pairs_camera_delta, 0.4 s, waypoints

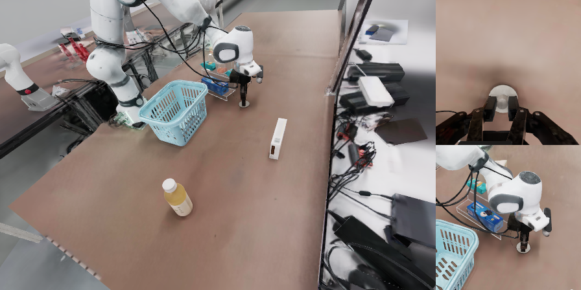R 148 -247 1025, 12 66 74, -16 75 -64, 20. Camera 642, -13 -66 -74

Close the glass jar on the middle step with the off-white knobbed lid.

position x=-41 y=-131 z=-75 grip=-20
